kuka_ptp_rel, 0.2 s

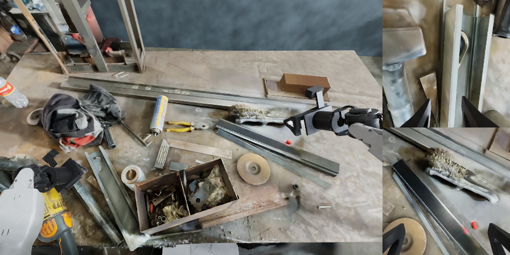R joints -18 -75 40 117 -80 -36 -19, 539 -313 257, 61 24 -76, 37 -93 1, 89. L joints -25 31 20 -106 105 52 -51, 395 485 90, 39 -12 -91, 60 -72 35, 33. Torso joints -47. Base. Head 0 58. Camera 160 61 807, 53 0 -85, 0 -100 0

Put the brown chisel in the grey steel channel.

L: PTP_REL {A1 -0.05, A2 6.05, A3 -3.82, A4 1.39, A5 6.66, A6 -2.00, A7 -1.93}
L: GRIP(37.7)
